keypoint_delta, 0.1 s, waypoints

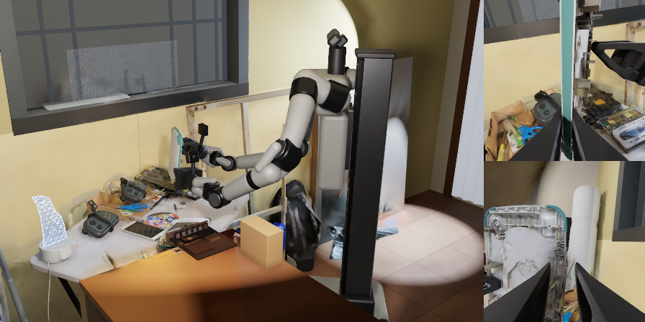R -248 631 1915, -68 -45 -58, -62 -9 78, 29. L -234 684 1774, -58 -8 81, 80 11 58, 9. Camera 856, 0 34 94, 100 0 0

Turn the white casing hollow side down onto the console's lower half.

R501500501501504497496504504 L499501500495497495510499506
